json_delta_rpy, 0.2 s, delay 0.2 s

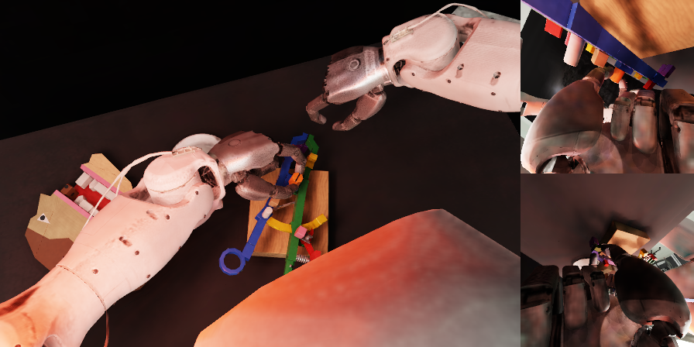R 484 -196 115, -10 22 -97, -75 -66 -7, 15, tips -49 -81 194, -46 -102 194, -28 -77 96, -8 -81 89, 9 -88 81. L 401 -93 120, -38 -60 -70, 80 -59 6, 16, tips -50 80 192, -49 107 193, -29 79 95, -10 81 92, 9 87 82. Camera 186 62 801, 34 -14 -93, -37 -93 0

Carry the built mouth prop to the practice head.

{"right": {"position": {"x": 0.6, "y": 0.1, "z": 0.0}, "grip": 0.18}, "left": {"position": {"x": 0.9, "y": 9.1, "z": 0.0}, "rotation": {"roll": -0.5, "pitch": -0.4, "yaw": 2.2}, "grip": 0.00}}
